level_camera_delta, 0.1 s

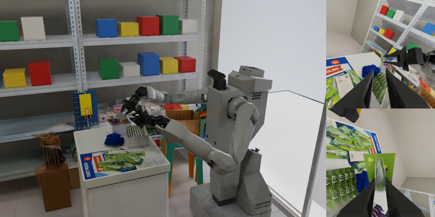R -268 685 1754, -55 56 -62, -73 -68 3, 24. L -190 659 1652, -84 6 55, 46 -47 75, 29. Base. Camera 904, 0 34 94, 100 0 0

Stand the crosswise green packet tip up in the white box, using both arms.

R500499501500500500476 L497491507501500501499 B500500500
